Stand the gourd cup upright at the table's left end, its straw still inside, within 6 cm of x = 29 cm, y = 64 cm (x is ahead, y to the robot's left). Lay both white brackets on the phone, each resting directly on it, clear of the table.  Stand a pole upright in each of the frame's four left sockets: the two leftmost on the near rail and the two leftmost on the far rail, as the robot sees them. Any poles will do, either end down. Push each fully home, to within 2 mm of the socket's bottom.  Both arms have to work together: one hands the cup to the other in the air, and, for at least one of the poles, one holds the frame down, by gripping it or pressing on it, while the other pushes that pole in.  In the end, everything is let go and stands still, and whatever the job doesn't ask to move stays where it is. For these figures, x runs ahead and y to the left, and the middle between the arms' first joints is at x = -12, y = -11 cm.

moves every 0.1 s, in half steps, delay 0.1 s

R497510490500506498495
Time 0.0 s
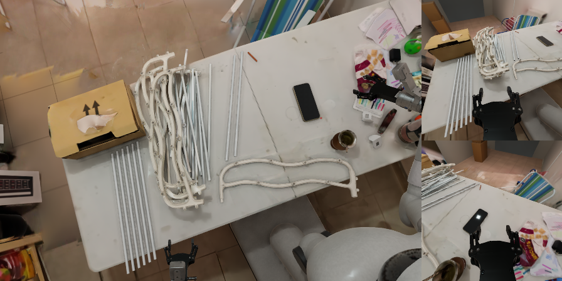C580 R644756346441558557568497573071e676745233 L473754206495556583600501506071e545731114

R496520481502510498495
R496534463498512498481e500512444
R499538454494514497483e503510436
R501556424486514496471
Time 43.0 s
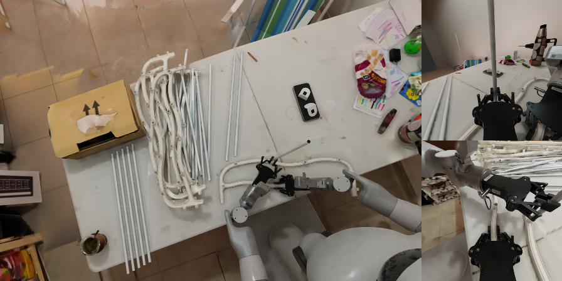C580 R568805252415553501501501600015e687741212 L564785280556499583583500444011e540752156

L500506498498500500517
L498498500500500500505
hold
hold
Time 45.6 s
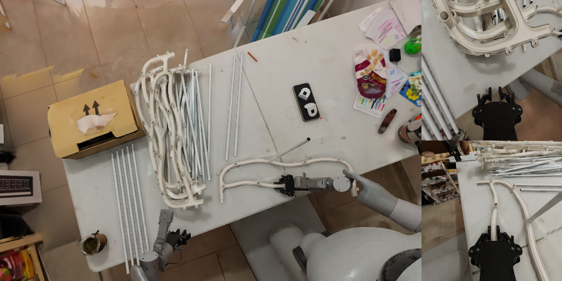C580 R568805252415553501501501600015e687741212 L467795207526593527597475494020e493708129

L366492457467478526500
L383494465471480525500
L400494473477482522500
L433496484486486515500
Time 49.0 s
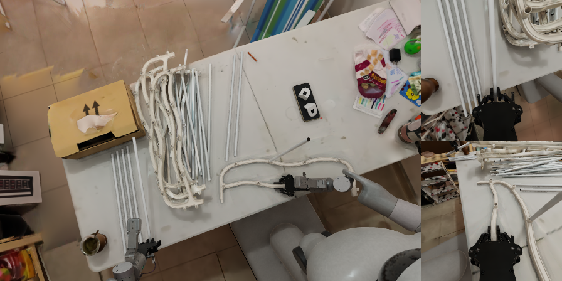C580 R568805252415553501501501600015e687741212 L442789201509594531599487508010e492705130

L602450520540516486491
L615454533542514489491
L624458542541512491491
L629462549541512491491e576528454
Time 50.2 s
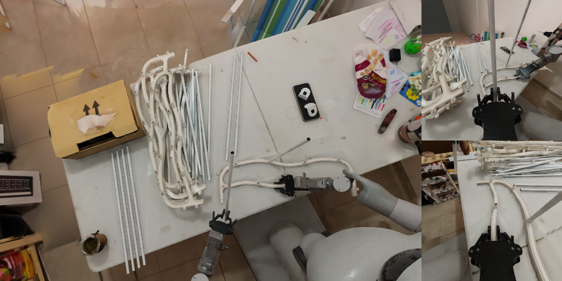C580 R568805252415553501501501600015e687741212 L517771232536535587593486467010e534725111

L620492582540510498491
L617494586539510496491
L597504583533506496491e548564572
L580514577527504497491e544558575
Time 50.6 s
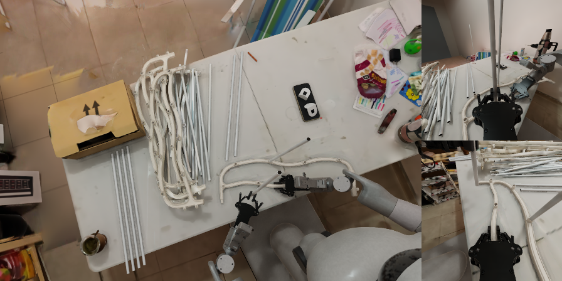C580 R568805252415553501501501600015e687741212 L541770248542509590591497458010e543736121

L546518553514504498491
L519522530
L503514512
L502504504
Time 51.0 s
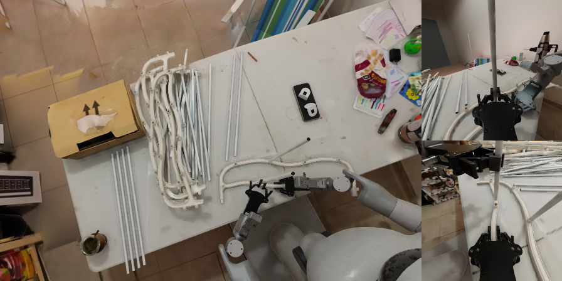C580 R568805252415553501501501600015e687741212 L550774258544500590590499456010e548744131

hold
hold
L498508500
L498516498
L500520498
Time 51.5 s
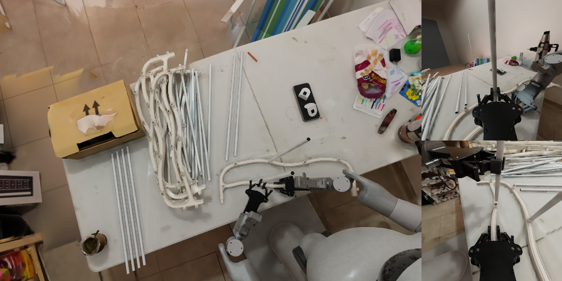C580 R568805252415553501501501600015e687741212 L550775258544500590590499456010e548744131

L502520498
L502518498
L500516498
L500514500
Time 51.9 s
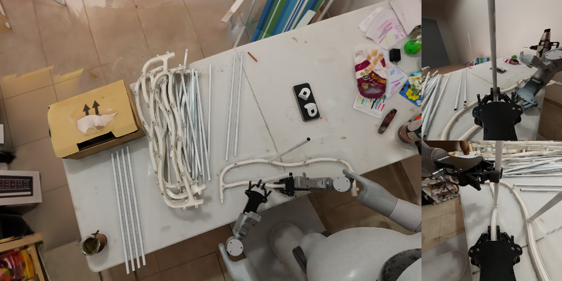C580 R568805252415553501501501600015e687741212 L550779257544500590590499456010e548745133

L500512500
L500508500
L500504500
hold
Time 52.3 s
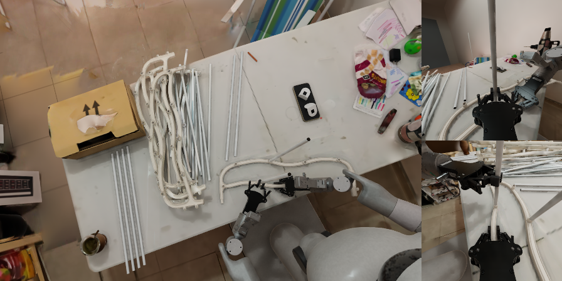C580 R568805252415553500501501600015e687741212 L550781257544500590590499456010e547745134

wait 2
L500506498
L500514498
L500520498
L500520498
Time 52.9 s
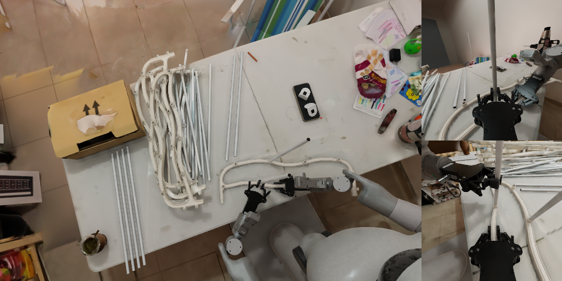C580 R568805252415553500501501600015e687741212 L550783257544500590590499456010e547746134

L500520498
L500520498
L500514498
L498512498
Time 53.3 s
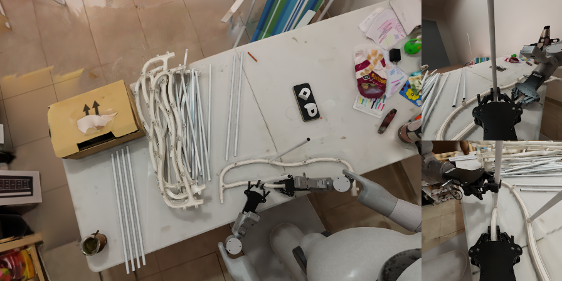C580 R568805252415553501501501600015e687741212 L550785257544499590590500456010e547746136

L498512496
L498512496
L498512496
L498512496
L498512496
L498512496
L498512496
L498512496
L498512496
L498512496
L498512496
L498512496496498500521
L498512496496498500521
L498508496498500498517
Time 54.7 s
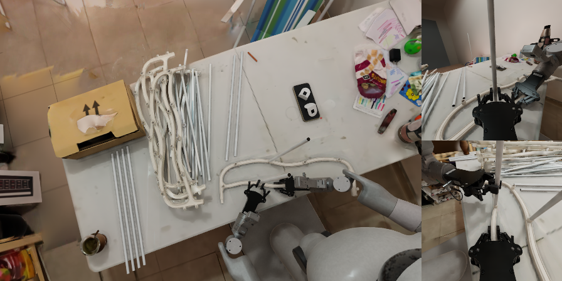C580 R568805252415553500501501600015e687741212 L550786257544500590590500456019e547746136

L498500502500500500505
hold
hold
hold
